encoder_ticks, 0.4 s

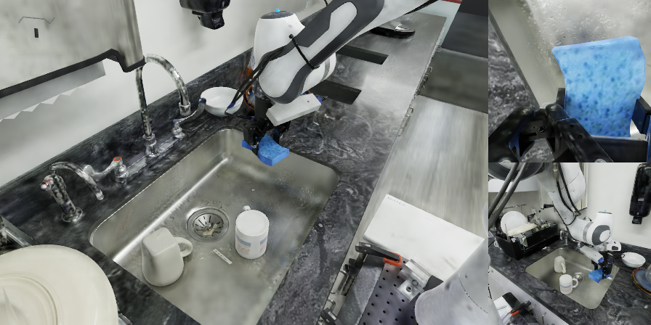R joints -37 19 22 -126 -14 142 15, 533 -137 27, -2 -2 -100, 35 94 -3, 64. Camera 194 451 545, 43 -62 -65, -80 -60 5
1631,2260,2304,611,1894,3664,2214,64

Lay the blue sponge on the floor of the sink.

1750,2463,2229,714,1781,3768,2331,26
